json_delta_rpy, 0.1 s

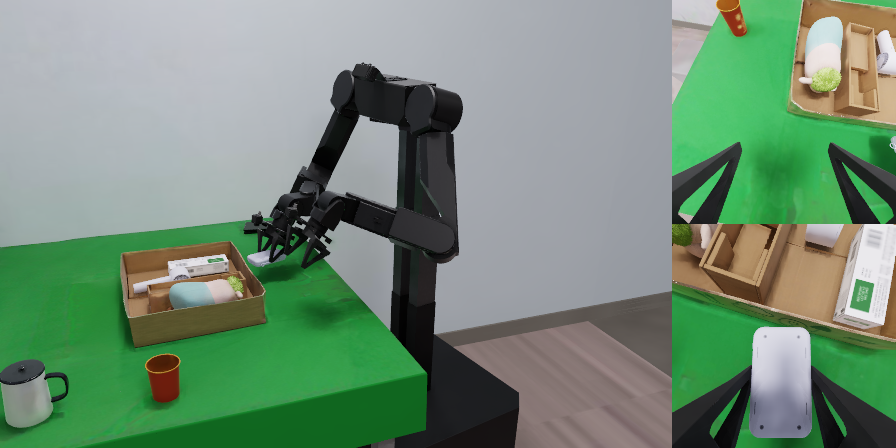R 496 -100 76, 53 5 -84, 12 -99 2, 63. L 528 169 174, 64 0 -77, 0 -100 0, 98. Base. Camera 1212 1541 827, -48 -81 -34, -86 51 0

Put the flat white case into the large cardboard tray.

{"right": {"position": {"x": -0.1, "y": 1.8, "z": 11.9}, "rotation": {"roll": 0.7, "pitch": -0.7, "yaw": 0.3}, "grip": 0.59}, "left": {"grip": 1.00}}
